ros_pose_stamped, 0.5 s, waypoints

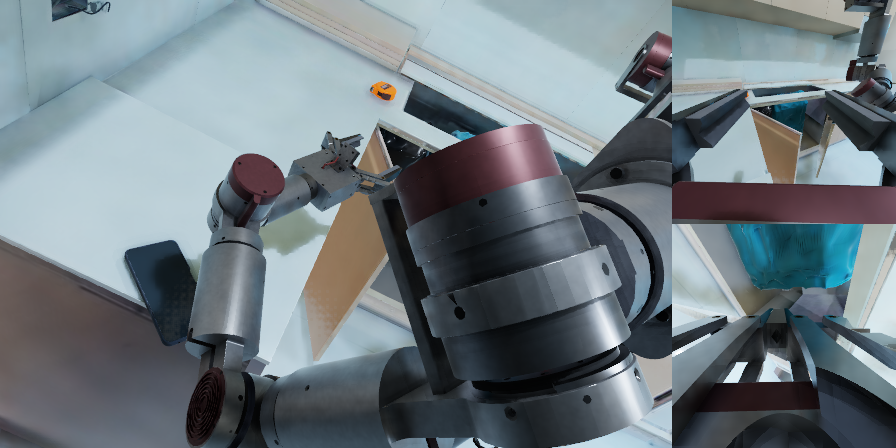R 12 -469 -129, 0 -80 -60, -1 -60 80, 0. L 318 -28 156, 0 -100 -2, -100 0 2, 81. Camera 42 669 621, 28 -69 -66, -70 -62 35
right_pose: {position: {x: 0.0123, y: -0.4686, z: -0.1289}, orientation: {x: 0.896, y: -0.003, z: 0.001, w: 0.445}}
right_gripper: {position: 0.0000}
left_pose: {position: {x: 0.3175, y: -0.0279, z: 0.1560}, orientation: {x: 0.510, y: -0.502, z: 0.489, w: 0.499}}
left_gripper: {position: 0.0814}

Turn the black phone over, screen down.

right_pose: {position: {x: -0.0804, y: -0.4392, z: -0.1149}, orientation: {x: 0.903, y: 0.025, z: 0.012, w: 0.429}}
right_gripper: {position: 0.0005}
left_gripper: {position: 0.0826}
